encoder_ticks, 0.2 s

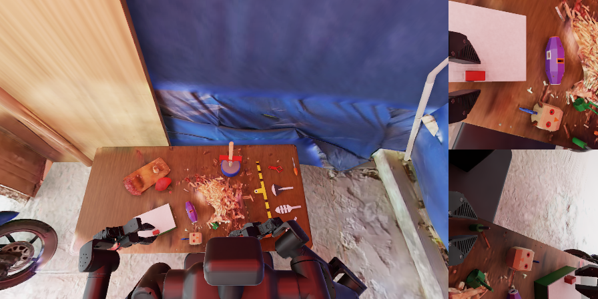R joints 16 -43 26 -145 15 33 76, 160 -12 91, -23 67 -70, 95 33 0, 22. L joints 57 39 48 -134 0 21 -78, 205 367 92, 18 -44 -88, -92 -38 0, 37. Camera 64 8 1268, 45 1 -90, -1 -100 -1
2230,1561,2343,394,2223,2420,2916,22,2701,2493,2599,526,2046,2288,1159,37

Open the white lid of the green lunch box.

2230,1561,2343,394,2223,2420,2916,22,2695,2499,2579,531,2043,2294,1172,37
